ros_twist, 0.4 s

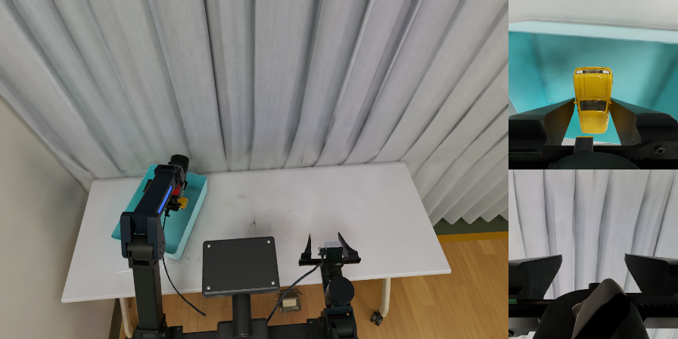R 246 -250 272, 100 -3 -6, 2 100 -5, 84. L 459 244 145, 14 24 -96, -96 25 -8, 43. Camera -81 -19 1134, 56 -3 -83, -5 -100 0

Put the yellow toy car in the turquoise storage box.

right_twist: {linear: {x: 0.000, y: 0.000, z: 0.000}, angular: {x: 0.00, y: 0.00, z: 0.00}}
right_gripper: {position: 0.084}
left_twist: {linear: {x: -0.049, y: 0.090, z: -0.005}, angular: {x: 0.01, y: 0.11, z: -0.05}}
left_gripper: {position: 0.025}
